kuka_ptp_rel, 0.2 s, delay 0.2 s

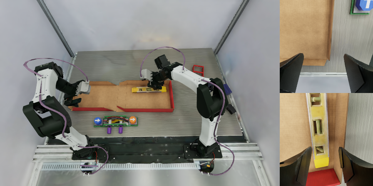R joints 27 114 89 -38 -19 -60, 402 -62 74, 22 48 -85, 97 -3 23, 52. L joints 22 95 83 -87 22 114, 270 378 135, 0 -41 -91, -100 -1 1, 80. Camera -112 24 853, 50 1 -87, -1 -100 -2

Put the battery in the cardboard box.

R: PTP_REL {A1 -3.78, A2 -2.02, A3 -2.12, A4 -0.53, A5 -0.03, A6 1.22}
R: GRIP(58.9)
L: GRIP(80.4)
